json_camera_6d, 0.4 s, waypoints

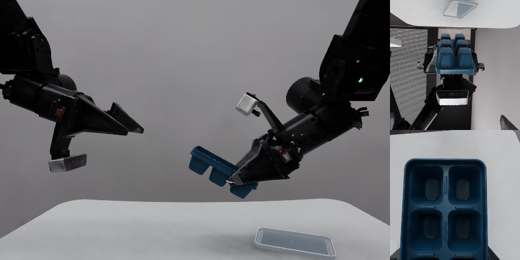R 67 72 397, -84 53 11, 13 0 99, 64. L -106 -2 403, 94 35 -3, 4 -2 100, 88. Camera 204, -1 -100 -4
{"right": {"position": [0.067, 0.072, 0.397], "rotation": [-0.525, -0.848, 0.066, 0.128, -0.002, 0.992], "gripper": 0.064}, "left": {"position": [-0.106, -0.002, 0.403], "rotation": [-0.345, 0.938, 0.034, 0.035, -0.023, 0.999], "gripper": 0.088}}

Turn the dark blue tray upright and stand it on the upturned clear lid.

{"right": {"position": [0.111, 0.093, 0.396], "rotation": [-0.660, -0.736, 0.152, 0.218, 0.006, 0.976], "gripper": 0.048}, "left": {"position": [-0.119, -0.012, 0.402], "rotation": [-0.348, 0.937, 0.032, 0.037, -0.020, 0.999], "gripper": 0.088}}
